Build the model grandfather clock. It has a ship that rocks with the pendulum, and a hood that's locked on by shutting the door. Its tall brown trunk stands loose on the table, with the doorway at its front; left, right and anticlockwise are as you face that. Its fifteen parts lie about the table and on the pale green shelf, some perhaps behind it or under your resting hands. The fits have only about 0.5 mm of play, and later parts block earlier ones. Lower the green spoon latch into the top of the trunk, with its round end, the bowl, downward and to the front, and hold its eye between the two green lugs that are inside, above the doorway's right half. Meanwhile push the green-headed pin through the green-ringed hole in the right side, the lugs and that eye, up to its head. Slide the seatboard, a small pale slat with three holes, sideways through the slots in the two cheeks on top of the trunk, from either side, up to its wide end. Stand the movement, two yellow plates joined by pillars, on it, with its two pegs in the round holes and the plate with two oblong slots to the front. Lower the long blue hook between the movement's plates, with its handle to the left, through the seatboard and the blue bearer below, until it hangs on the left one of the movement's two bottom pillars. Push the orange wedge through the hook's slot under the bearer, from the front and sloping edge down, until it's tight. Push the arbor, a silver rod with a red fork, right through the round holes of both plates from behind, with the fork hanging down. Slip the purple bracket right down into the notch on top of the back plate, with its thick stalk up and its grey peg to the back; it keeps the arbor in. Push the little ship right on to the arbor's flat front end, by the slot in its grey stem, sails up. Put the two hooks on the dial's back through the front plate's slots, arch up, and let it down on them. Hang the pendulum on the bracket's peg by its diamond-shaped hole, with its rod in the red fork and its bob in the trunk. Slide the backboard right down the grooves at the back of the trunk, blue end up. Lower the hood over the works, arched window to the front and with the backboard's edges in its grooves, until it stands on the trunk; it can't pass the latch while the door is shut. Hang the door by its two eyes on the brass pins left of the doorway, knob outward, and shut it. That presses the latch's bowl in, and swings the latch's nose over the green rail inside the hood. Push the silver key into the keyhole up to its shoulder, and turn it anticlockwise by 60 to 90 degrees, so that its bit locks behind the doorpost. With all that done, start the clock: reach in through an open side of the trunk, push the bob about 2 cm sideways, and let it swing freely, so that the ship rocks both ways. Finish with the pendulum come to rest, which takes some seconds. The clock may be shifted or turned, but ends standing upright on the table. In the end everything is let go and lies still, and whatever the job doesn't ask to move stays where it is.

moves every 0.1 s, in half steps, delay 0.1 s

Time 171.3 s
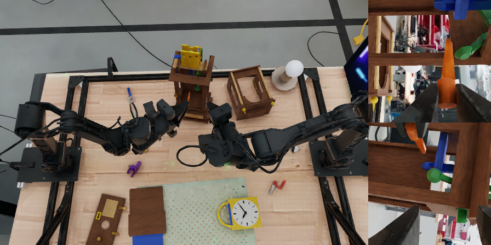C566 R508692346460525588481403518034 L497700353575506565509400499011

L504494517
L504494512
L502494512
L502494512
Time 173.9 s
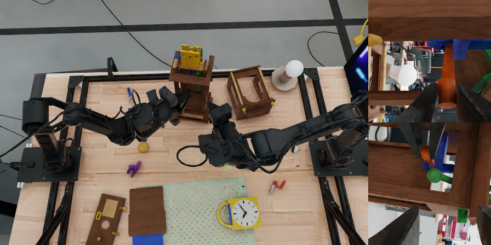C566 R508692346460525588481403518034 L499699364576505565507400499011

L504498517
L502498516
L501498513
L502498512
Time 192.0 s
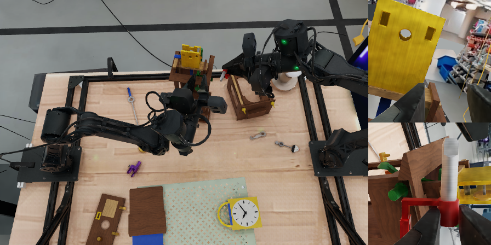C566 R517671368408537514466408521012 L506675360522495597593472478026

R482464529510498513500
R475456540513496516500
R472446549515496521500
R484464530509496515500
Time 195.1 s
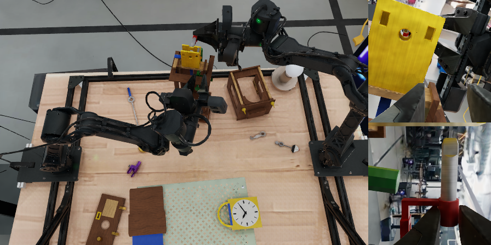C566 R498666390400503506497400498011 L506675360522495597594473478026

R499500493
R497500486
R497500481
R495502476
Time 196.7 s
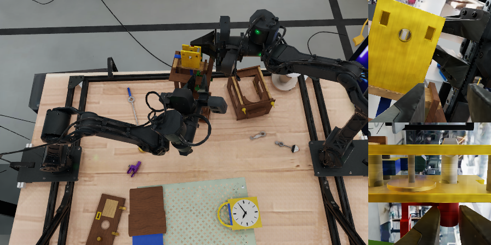C566 R496667382400503506496400498012 L506675360522495597594473478026

R500500494
hold
R500500496
R499500493
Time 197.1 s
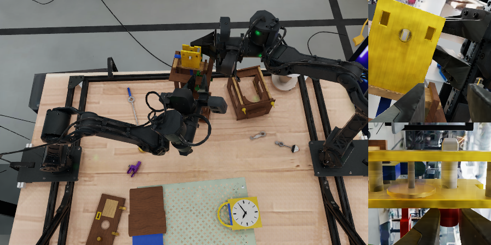C566 R496667381400503506497400498012 L506675360522495597594473478026

R498500495
hold
hold
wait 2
R498500499499498502514
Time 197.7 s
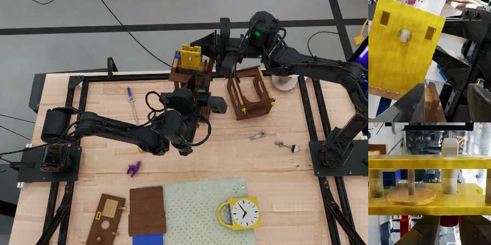C566 R496667380400503506497400498012 L506675360522495597594473478026

R498500499499500502508
R500500500500500500505
hold
hold
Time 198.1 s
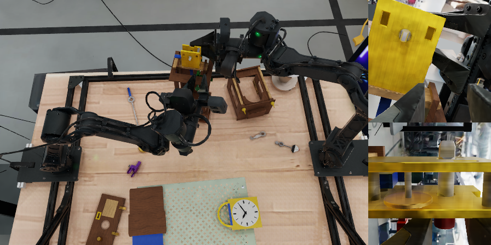C566 R496666380400503505497400498020 L506675360522495597594473478026

hold
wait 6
R513500499 L508518481496514505508
R527502498 L515538463492528510508
R533504498 L512556453485534511505
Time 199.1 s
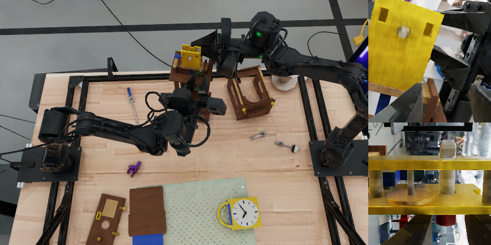C566 R498667380400503505497400498020 L507677358527497596593474473031

R533500498 L505562457483532510500
R522498500 L498540473487518506500
R520500497 L493542474486514507500
R528500496 L484552470481516510500
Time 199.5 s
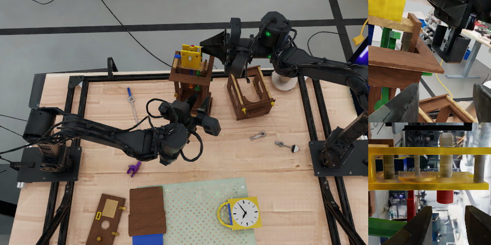C566 R504667380400503505497400498020 L507687349544509589588477459033

R526500500 L485550472482516508500
R526500500 L482550475481514510500
R529500497 L474554474478514513500
R527500498 L475548477481512510500
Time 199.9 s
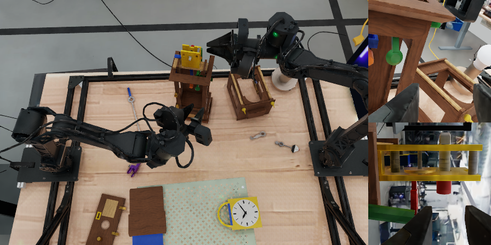C566 R509667379400503505497400498020 L503697344552523582585476453033

R513500499 L472548478480510511500
L464552477475510514500
L469544481478508511500
L466542482478506513500
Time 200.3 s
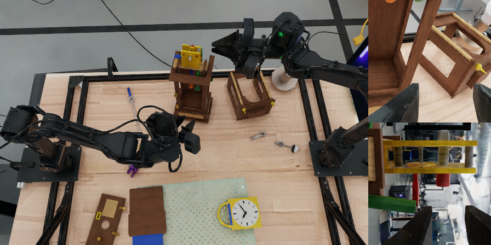C566 R511667380400503506497400498020 L496708338555542572583475451033

L457544483474506515500
L467536486480506511500
L467534485478506511500
L458536481472506515500
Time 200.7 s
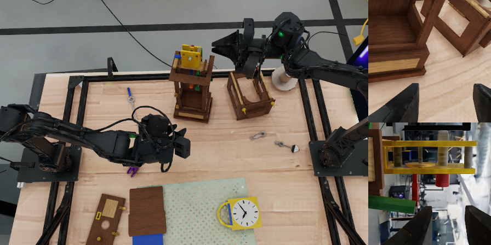C566 R511667380400503505497400498020 L489714334554555564583475451033

L449538477465508518500
L451530478465510516500
L453524479466510514500
L455524478465510516500
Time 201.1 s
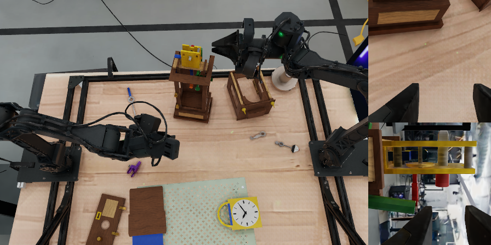C566 R511667379400503505497400498020 L478720329549575544584473452033

L454524479465508518500
L453524483466508519500
L453528489466508519500
L455530493466508519500
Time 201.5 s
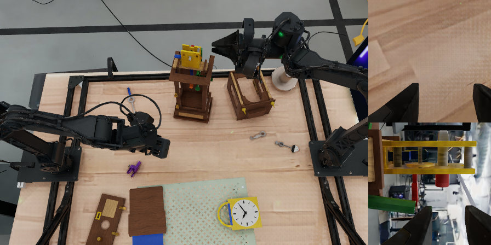C566 R511667379400503505497400498020 L468724325540589522585473455033

L460534497466508519500
L461538501466506519500
L462540504465506518500
L464540503465508518500
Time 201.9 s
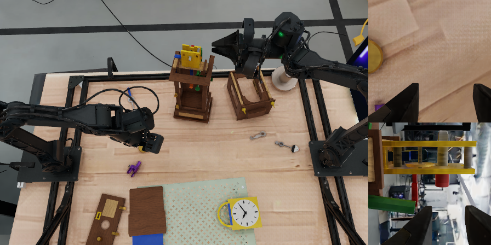C566 R511667379400502505497400498020 L460730325529596499587473458033

L464540498465510516500
L464540494465510516500
L468536489470508516500
L473530487474506515500
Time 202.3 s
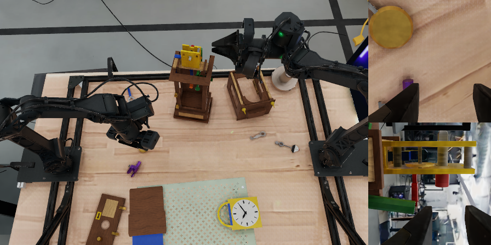C566 R511667379400502505497400498020 L454736325519596477587473459033

L477524487480506513500
L486514492488504508500
L490512494490502504500
L490510494490502504500
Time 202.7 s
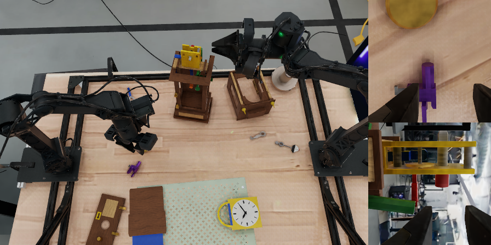C566 R511667379400502505497400498020 L450740323510593464588475459033

L488510493489502506500
L490510494491502505500
L493506495492502503500
L493506495492502503500
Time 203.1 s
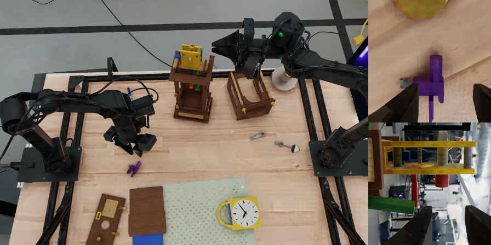C566 R511667379400502505497400498020 L448741322507591458588474460033

L491506494492502503500
L493506497492500503500
L494504498
hold
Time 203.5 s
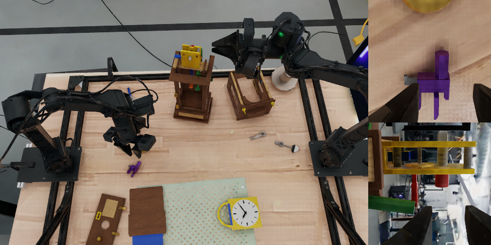C566 R511667379400502505497400498020 L447742321505589454588474461033

hold
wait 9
L504516491502502501492
L504530484502502501492
L503524486500500500495
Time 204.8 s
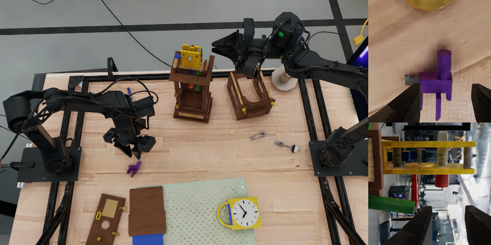C566 R511667379400502505497400498020 L447745319504589454588475459027

L501518492
L504518491
L502520490
L503512493
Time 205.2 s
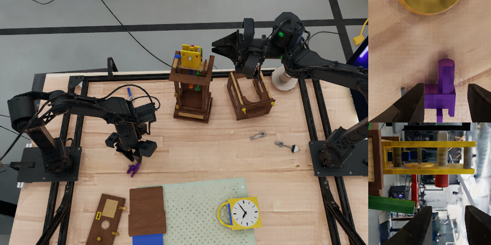C566 R511667379400502505497400498020 L448749317505589454588474460026

L500510494
L500510496
L502510496
L502508496
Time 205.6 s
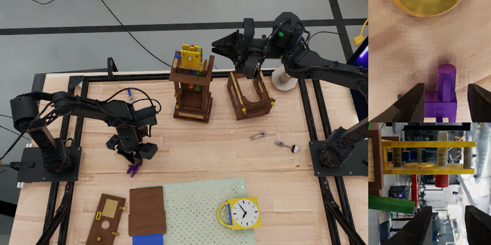C566 R511667379400502505497400498020 L448751316505589454588474460026

L502508496
L502510494
L502508496
L501504498500500500474
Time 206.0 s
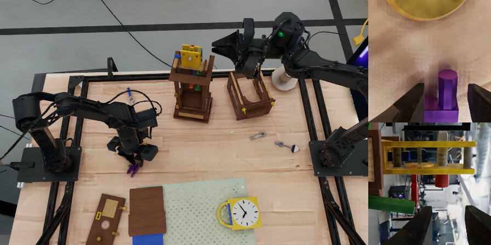C566 R511667379400502505497400498020 L448752316505589454588474460026

L500502500500500500474
L500502500500500500486
L500500500500500500491
L500500500500500500491
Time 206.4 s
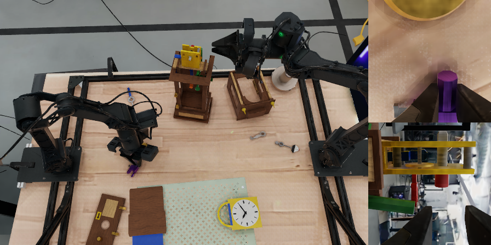C566 R511667379400502505497400498020 L448752315505589454588474460010

L500500500500500500491
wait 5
L499478502
L500454500
L519430512508504490491
L538418524515510480491
L554420533520512471491
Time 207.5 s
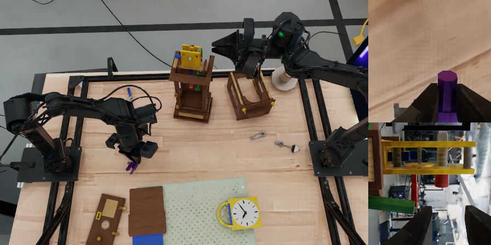C566 R511667379400502505497400498020 L451741318509590458585471456011

L557428536521514470491
L558430539522514468491
L556426538524514469491
L553422534524514469491
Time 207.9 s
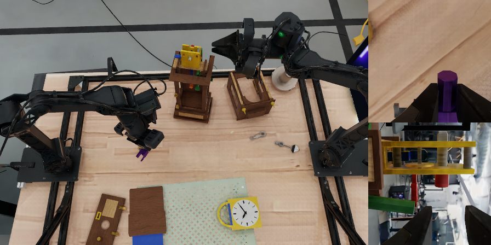C566 R511667379400502505497400498020 L462727325525592470573461444011

L552420536522514468491
L550420535522514468491
L550420537524514469491
L549418535524516469491
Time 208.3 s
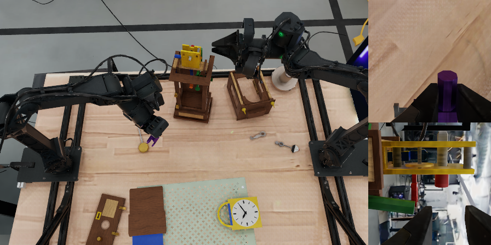C566 R511667379400502505497400498020 L472712332542588480558457431011

L546418536524516469491
L542416534524516469491
L540416534521516470491
L536414534521516470491
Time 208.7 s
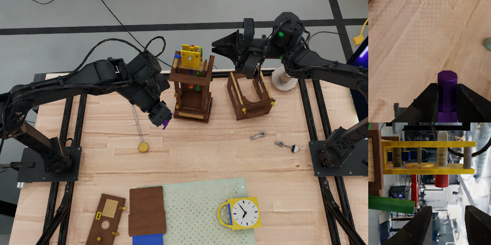C566 R511667379400502505497400498020 L479699338557581487542458420011

L533414535524516469491
L530412534524514469491
L526410532522514468491
L520408532522514468491
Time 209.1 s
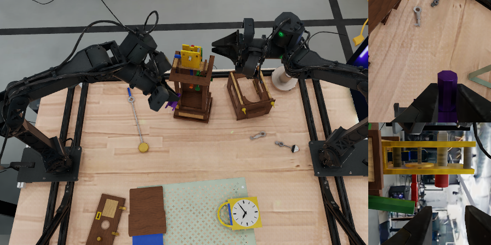C566 R511667379400502505497400498020 L486683345572569492525463410011

L515408532522516468491
L512412533522514468491
L512414533524514467491
L513420538524514467491
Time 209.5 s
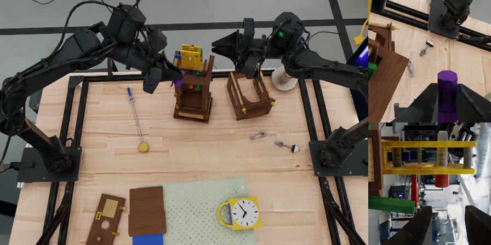C566 R511667379400502505497400498020 L490664353586550493506475403011

L512426539524514469491
L516436545524514469491
L519442549524512469491
L520460547521510474491
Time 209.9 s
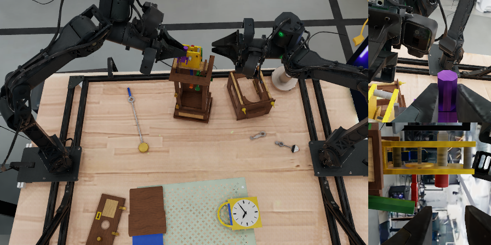C566 R511667379400502505497400498020 L494652363595531491493491401011

L515474538517508479491
L511482531515508484491
L507486526512506487491
L503490514506504491491
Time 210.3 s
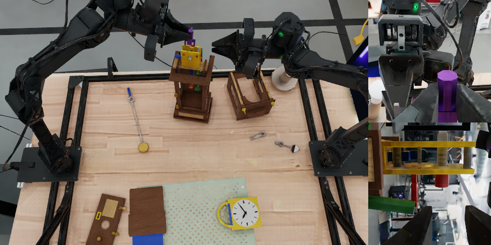C566 R511667379400502505497400498020 L497648371597520488488502401011

L503502510504502495491
L501512507503502497491
L501514507
L501510507503502497491
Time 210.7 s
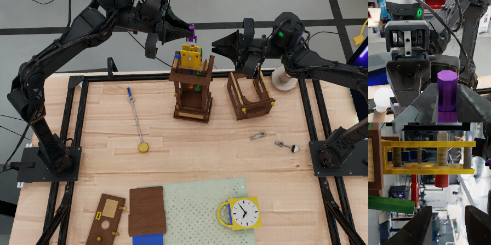C566 R511667379400502505497400498020 L497649372598518488487504401011

L502508505
L500510504503500497491
L500508504
L500506504503502497491
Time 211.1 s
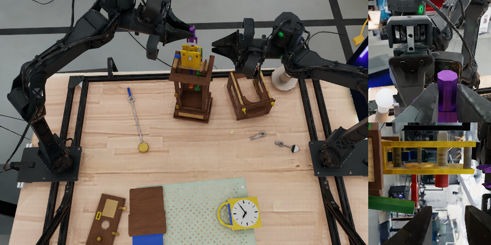C566 R511667379400502505497400498020 L497652373598517487486506401011

L499502502
L500502500
L500502500
hold
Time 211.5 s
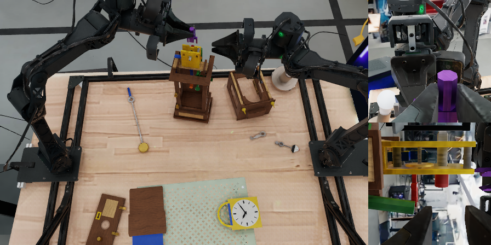C566 R511667379400502505497400498020 L497652374598516487485507401011

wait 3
L499498502499500502491
L498498504500500506491
L499502502
L499508502
L500516500
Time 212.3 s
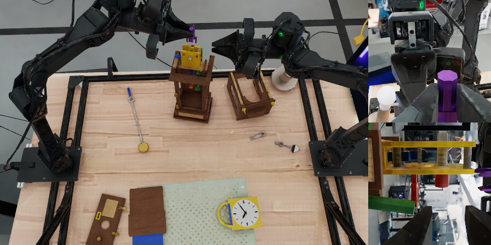C566 R511667379400502505497400498020 L497653374597518487485507401011

L500518500
L500524500
L500522500
L500520500
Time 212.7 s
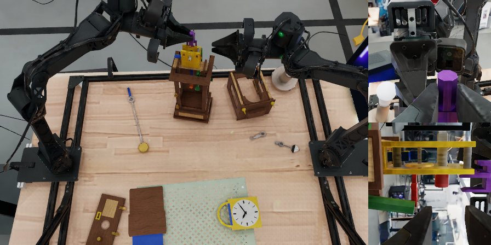C566 R511667379400502505497400498020 L497658374597518487485507401011

L501512498
L501508498
L500508500
L499510502
